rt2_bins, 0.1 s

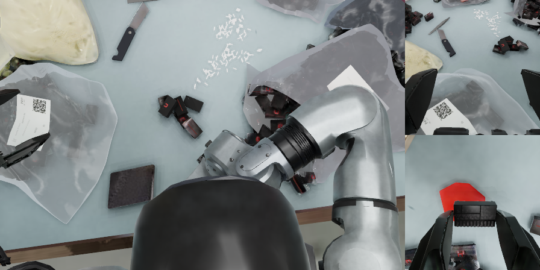R 145 -12 45, -8 7 -99, 76 65 -2, 38. L 250 276 160, 48 -78 -39, -85 -53 2, 82. Camera 109 18 698, 16 -1 -99, -9 -100 0

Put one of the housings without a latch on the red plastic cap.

0 126 127 128 128 128 129 176 128 128 128 128 128 128 0
